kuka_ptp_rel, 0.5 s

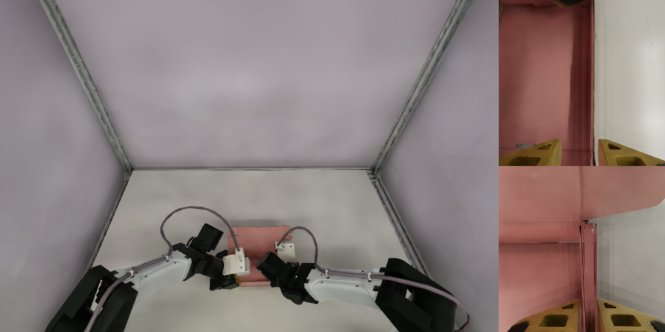R joints 54 98 46 -15 31 47, 269 -76 33, 61 -1 -79, 0 -100 1, 6. L joints -30 89 43 -20 32 51, 231 69 58, 3 -63 -77, -100 -4 0, 20. Camera -73 42 861, 70 -2 -71, -1 -100 1

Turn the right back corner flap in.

R: GRIP(3.7)
L: PTP_REL {A1 17.31, A2 2.74, A3 -2.62, A4 2.73, A5 15.33, A6 11.10}
L: GRIP(5.8)
